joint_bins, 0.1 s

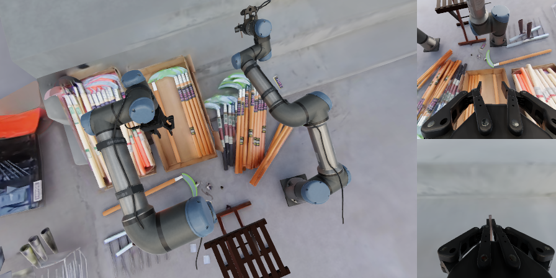R joints -76 -153 -33 -38 84 5, 1034 -262 288, 71 7 -70, 10 -100 0, 8. L joints -82 -99 -75 -124 90 190, 438 291 433, -46 -7 -88, 1 100 -9, 51. Camera 193 140 1295, 20 -4 -98, -24 -97 -1

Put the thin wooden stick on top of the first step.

128 122 135 126 128 128 0 128 128 128 128 128 128 145
